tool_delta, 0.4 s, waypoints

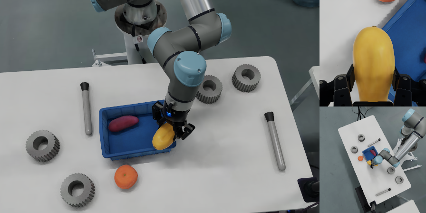R 36 853 338, -14 97 -18, -79 0 62, 55. Camera 966, 1 89 45, 100 -1 0

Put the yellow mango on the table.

R437373509500500500460
